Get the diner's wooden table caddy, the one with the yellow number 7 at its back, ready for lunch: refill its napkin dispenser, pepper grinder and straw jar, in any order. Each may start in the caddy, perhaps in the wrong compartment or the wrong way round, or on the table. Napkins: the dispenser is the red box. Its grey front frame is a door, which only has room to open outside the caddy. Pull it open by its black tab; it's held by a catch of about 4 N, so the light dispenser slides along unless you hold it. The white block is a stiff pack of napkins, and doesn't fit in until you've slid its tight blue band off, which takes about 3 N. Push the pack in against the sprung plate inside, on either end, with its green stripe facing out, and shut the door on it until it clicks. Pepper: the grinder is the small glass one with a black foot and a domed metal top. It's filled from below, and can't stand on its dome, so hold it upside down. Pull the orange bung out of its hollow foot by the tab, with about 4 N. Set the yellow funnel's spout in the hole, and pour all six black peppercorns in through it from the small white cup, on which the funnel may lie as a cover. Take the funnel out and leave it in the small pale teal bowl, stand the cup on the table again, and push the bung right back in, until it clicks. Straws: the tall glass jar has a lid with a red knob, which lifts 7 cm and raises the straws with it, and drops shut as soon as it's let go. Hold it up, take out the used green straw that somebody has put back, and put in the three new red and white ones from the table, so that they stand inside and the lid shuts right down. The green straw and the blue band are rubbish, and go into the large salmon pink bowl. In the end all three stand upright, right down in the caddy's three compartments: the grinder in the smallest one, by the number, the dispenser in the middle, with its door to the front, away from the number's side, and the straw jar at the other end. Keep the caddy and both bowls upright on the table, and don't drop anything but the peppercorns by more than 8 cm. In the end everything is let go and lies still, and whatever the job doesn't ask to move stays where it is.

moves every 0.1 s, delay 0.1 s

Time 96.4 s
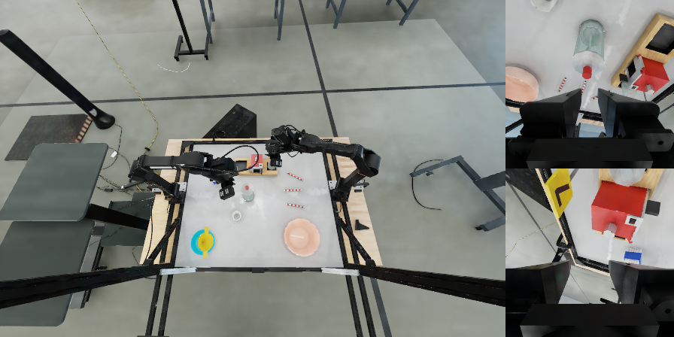C565 R511709372437573526498532405044 L474699323544590504476507597019

R485518501495476486500
R486519501493474488500
R488519500491473491500
R490518499489473493500
R492517499488475496500
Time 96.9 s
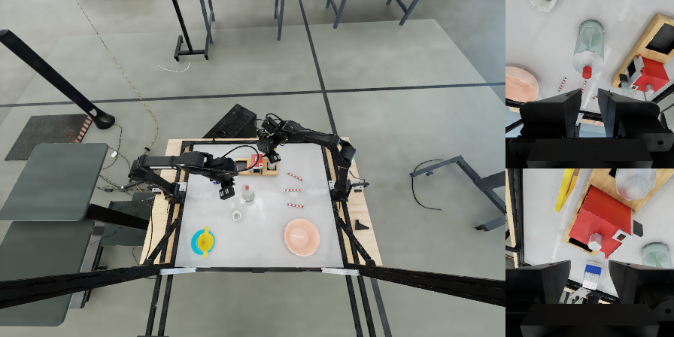C565 R504718372449586492543517411044 L474699323544590504476507597019

R494514499488478499500
R496512500489482501500
R497509500490486502500
R499506500492490503500
R500503500495494502500
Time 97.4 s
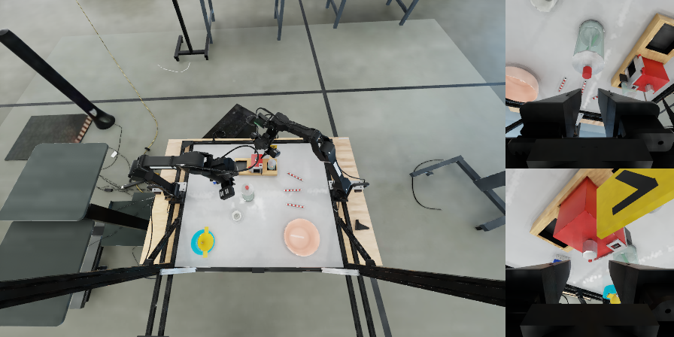C565 R502724372457581460570501428044 L474699323544590504476507597019

R500501500498497501500
hold
hold
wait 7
R499505500500501500500
R498509500
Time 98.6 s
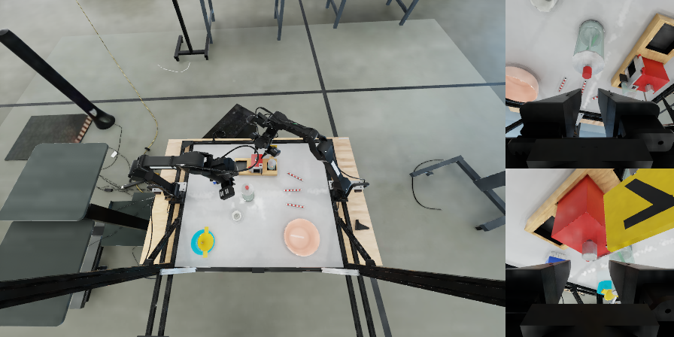C565 R502725372458579456572500431044 L474699323544590504476507597019

R496512497
R494511494
R493512493
R496507496
R498504499
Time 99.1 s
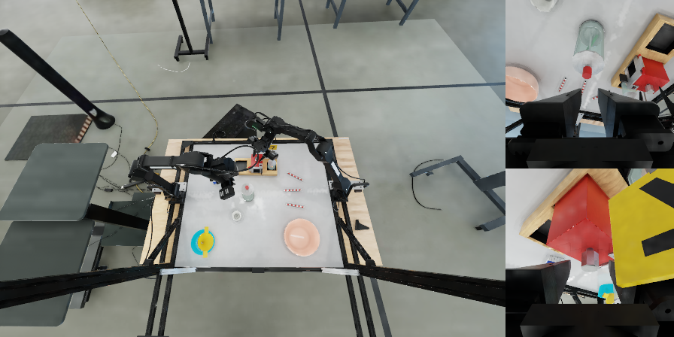C565 R500731369458579456572500431044 L474699323544590504476507597019

R499503500
R499502499500501500460
R500501500500501500460
R500500500500501499469
R500499500500500500480
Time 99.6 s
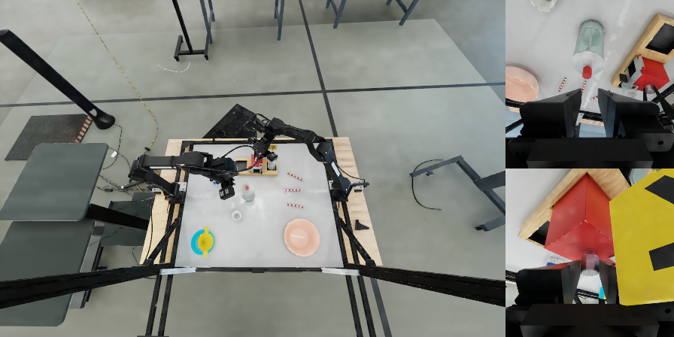C565 R499732369457579456572500430020 L474699323544590504476507597019

R500499501500500500480
R500500500500500500480
R500492500
R500486500
R500482500
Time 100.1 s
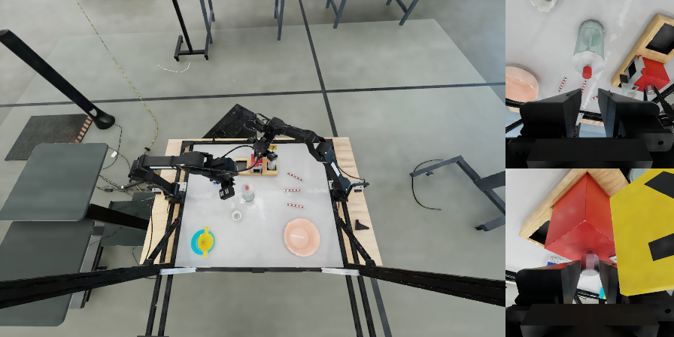C565 R499730369457579456571500430020 L474699323544590504476507597019

R500481500
R500485500
R500488500
R499480492502502502490
R497468484504504505490
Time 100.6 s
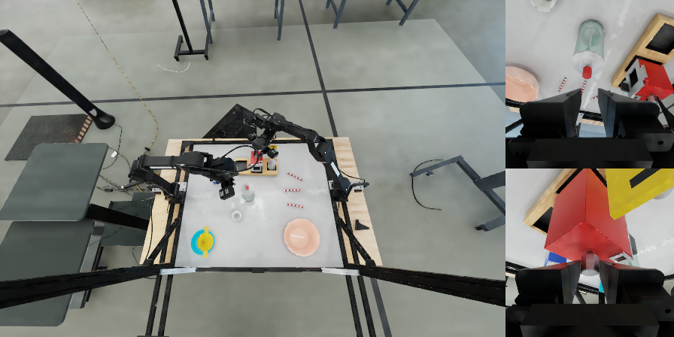C565 R499722369457579457571500430020 L474699323544590504476507597019

R496461480505505507490
R496461479505504507490
R497463481505504507490
R497463480505505507490
R498477488503503504490
